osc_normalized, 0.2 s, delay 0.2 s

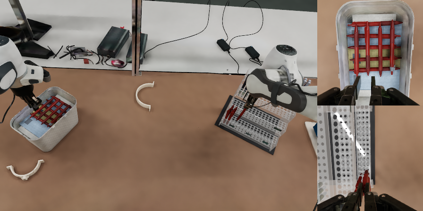R 609 -512 217, 0 -1 -100, -85 52 -1, 8. L 579 420 217, 0 0 -100, -56 -83 0, 22. Camera -10 -6 1097, 57 -9 -82, -3 -100 9

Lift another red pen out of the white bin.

[0.007, 0.015, -0.013, 0.000, 0.000, 0.000, 1.00, 0.037, -0.027, -0.083, 0.000, 0.000, 0.000, 0.50]
